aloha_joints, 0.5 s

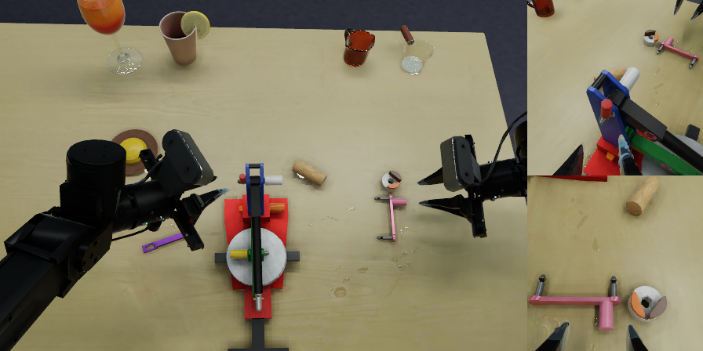R joints -15 133 110 -78 -51 -106, 437 -288 72, 8 79 -61, 99 -10 0, 34. L joints -18 98 68 -7 36 23, 415 60 156, 43 -75 -50, -86 -51 2, 23. Camera 158 -11 746, 42 0 -91, -1 -100 0
[-0.308, 1.718, 1.194, -0.125, 0.623, 0.402, 0.26, -0.267, 2.320, 1.927, -1.368, -0.890, -1.849, 0.39]

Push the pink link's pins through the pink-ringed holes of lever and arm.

[-0.314, 1.689, 1.117, -0.115, 0.683, 0.173, 0.34, -0.311, 2.462, 2.067, -1.467, -0.857, -1.973, 0.38]
